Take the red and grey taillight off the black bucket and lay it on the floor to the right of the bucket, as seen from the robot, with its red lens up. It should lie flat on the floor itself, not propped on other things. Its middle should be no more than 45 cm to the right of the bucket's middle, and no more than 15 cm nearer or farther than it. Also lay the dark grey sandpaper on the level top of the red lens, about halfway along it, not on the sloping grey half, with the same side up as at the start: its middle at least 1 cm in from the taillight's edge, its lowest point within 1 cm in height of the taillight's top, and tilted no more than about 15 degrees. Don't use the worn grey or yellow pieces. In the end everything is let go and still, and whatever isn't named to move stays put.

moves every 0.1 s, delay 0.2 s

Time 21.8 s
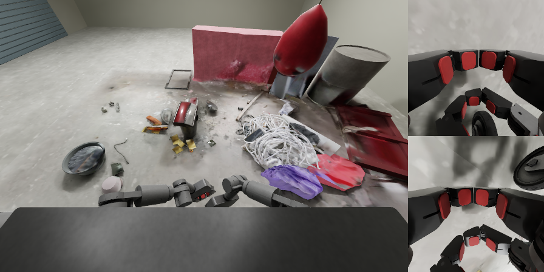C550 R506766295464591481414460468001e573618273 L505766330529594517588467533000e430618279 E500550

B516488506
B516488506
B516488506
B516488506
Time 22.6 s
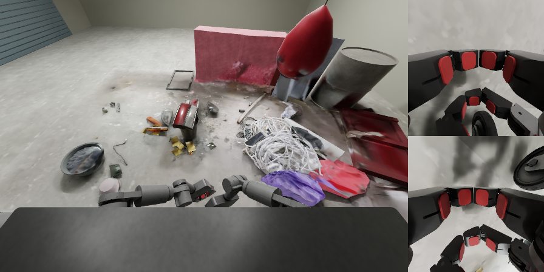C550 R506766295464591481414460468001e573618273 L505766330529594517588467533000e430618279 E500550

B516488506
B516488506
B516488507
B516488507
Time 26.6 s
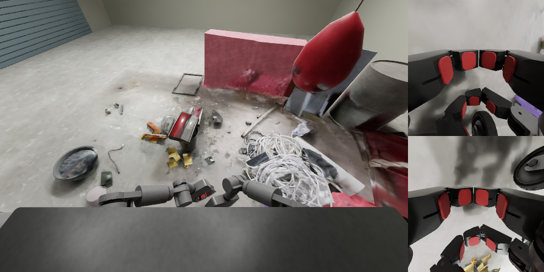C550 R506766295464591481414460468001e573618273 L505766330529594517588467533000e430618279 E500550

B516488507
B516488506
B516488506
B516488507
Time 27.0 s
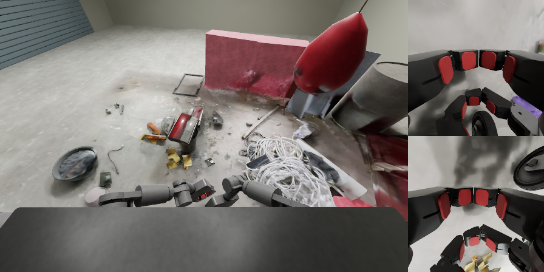C550 R506766295464591481414460468001e573618273 L505766330529594517588467533000e430618279 E500550

B516488507
B516488507
B516488506
B516487506
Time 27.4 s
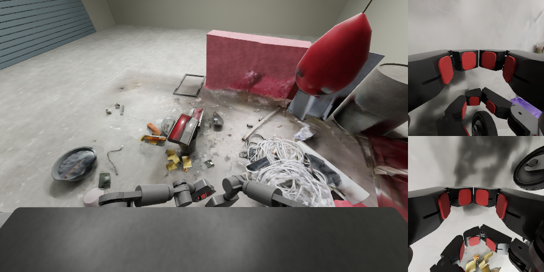C550 R506766295464591481414460468001e573618273 L505766330529594517588467533000e430618279 E500550

B516487506
B516487507
B516488507
B516488507
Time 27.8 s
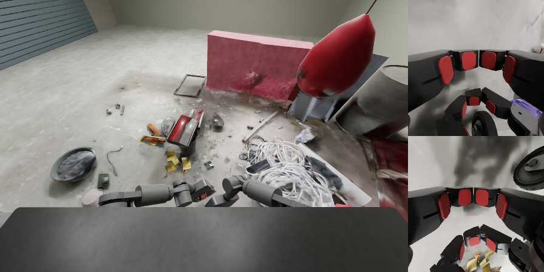C550 R506766295464591481414460468001e573618273 L505766330529594517588467533000e430618279 E500550

B516488507
B516488506
B516488506
B516488506
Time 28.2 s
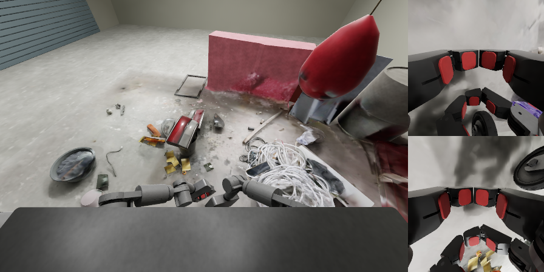C550 R506766295464591481414460468001e573618273 L505766330529594517588467533000e430618279 E500550

B516488506
B516488507
B516488507
B516488507
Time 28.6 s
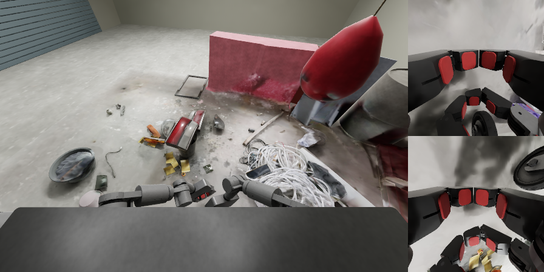C550 R506766295464591481414460468001e573618273 L505766330529594517588467533000e430618279 E500550

B516487506
B516487506
B516487506
B516488507
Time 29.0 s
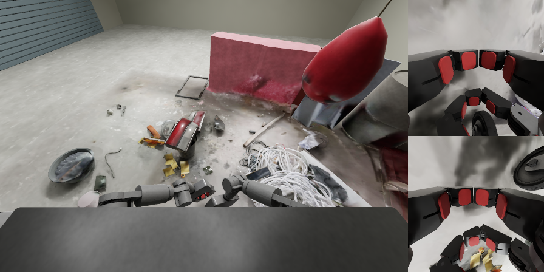C550 R506766295464591481414460468001e573618273 L505766330529594517588467533000e430618279 E500550

B516488507
B516488507
B516488507
B516488506
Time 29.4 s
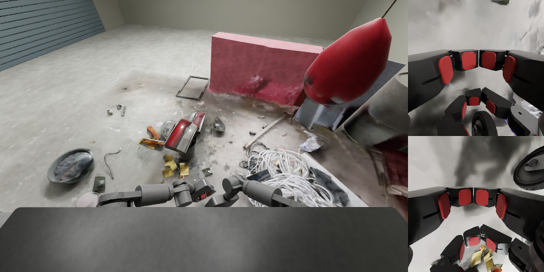C550 R506766295464591481414460468001e573618273 L505766330529594517588467533000e430618279 E500550

B516488506
B516488506
B516488507
B516487507
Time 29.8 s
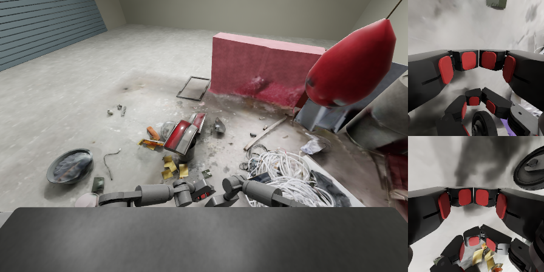C550 R506766295464591481414460468001e573618273 L505766330529594517588467533000e430618279 E500550

B516487507
B516487506
B516488506
B516488506
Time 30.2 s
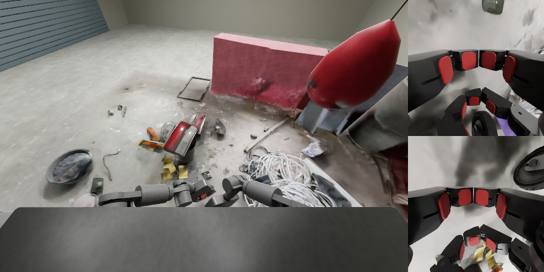C550 R506766295464591481414460468001e573618273 L505766330529594517588467533000e430618279 E500550

B516488506
B516488507
B516488507
B516488507
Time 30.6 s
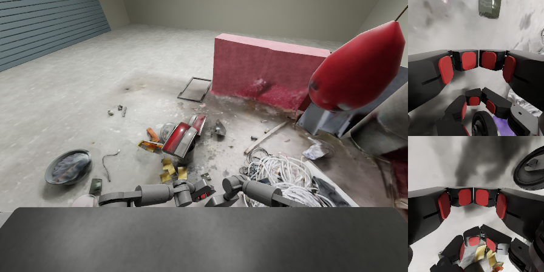C550 R506766295464591481414460468001e573618273 L505766330529594517588467533000e430618279 E500550

B516488507
B516487506
B516487506
B516487506
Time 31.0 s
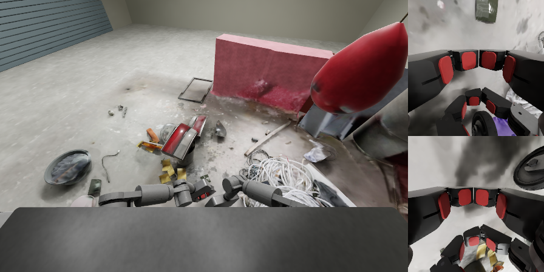C550 R506766295464591481414460468001e573618273 L505766330529594517588467533000e430618279 E500550

B516488507
B516488507
B516488507
B516488507
